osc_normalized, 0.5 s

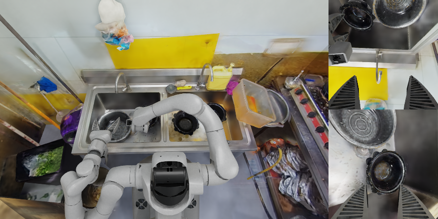R 427 152 242, 51 2 -86, 86 -8 51, 73. L 326 337 464, 93 0 -37, -1 100 -4, 119. Camera -133 26 1339, 51 -1 -86, -1 -100 1

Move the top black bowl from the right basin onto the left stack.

[0.000, 0.000, 0.000, 0.000, 0.000, 0.000, -0.25, 0.000, 0.000, 0.000, 0.000, 0.000, 0.000, -0.98]
